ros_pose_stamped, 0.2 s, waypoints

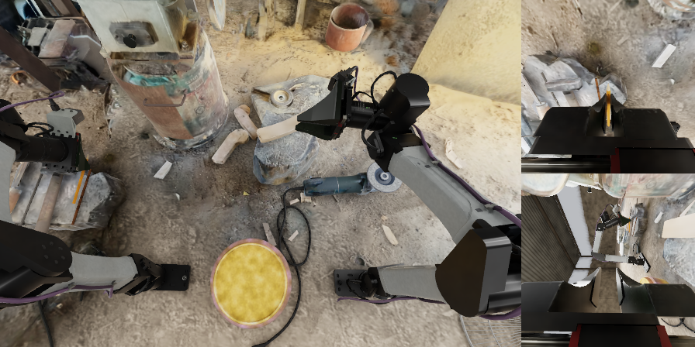R 340 -82 300, 15 99 0, -1 0 -100, 30. L 293 508 134, 39 3 -92, -9 -99 -8, 6. Camera 66 -3 704, 35 2 -94, 3 -100 -1
right_pose: {position: {x: 0.3396, y: -0.0820, z: 0.2999}, orientation: {x: -0.705, y: 0.059, z: -0.049, w: 0.705}}
right_gripper: {position: 0.0299}
left_pose: {position: {x: 0.2926, y: 0.5081, z: 0.1336}, orientation: {x: -0.979, y: 0.054, z: -0.196, w: 0.028}}
left_gripper: {position: 0.0062}

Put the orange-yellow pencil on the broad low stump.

right_pose: {position: {x: 0.3396, y: -0.0820, z: 0.2999}, orientation: {x: -0.705, y: 0.056, z: -0.053, w: 0.705}}
right_gripper: {position: 0.0303}
left_pose: {position: {x: 0.2729, y: 0.5140, z: 0.1067}, orientation: {x: -0.991, y: 0.009, z: -0.136, w: 0.001}}
left_gripper: {position: 0.0000}
